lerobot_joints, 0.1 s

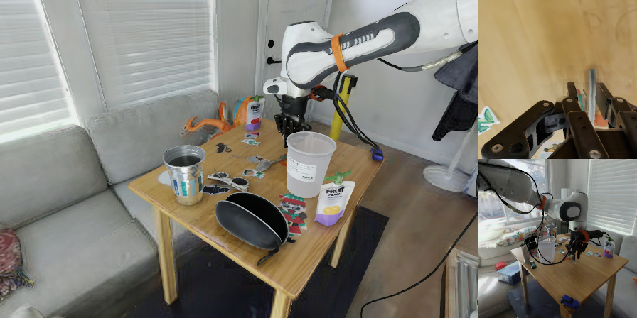R joints 0 16 -11 -100 2 115 -79, 616 -119 33, -3 -1 -100, -93 38 2, 26. Camera 338 592 441, 47 -71 -53, -83 -56 1
{"j1.pos": -0.3, "j2.pos": 16.5, "j3.pos": -11.4, "j4.pos": -100.5, "j5.pos": 2.1, "j6.pos": 115.2, "j7.pos": -79.1, "grip.pos": 30}

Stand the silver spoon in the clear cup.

{"j1.pos": -0.4, "j2.pos": 13.4, "j3.pos": -11.0, "j4.pos": -106.9, "j5.pos": 2.6, "j6.pos": 119.8, "j7.pos": -80.7, "grip.pos": 29}
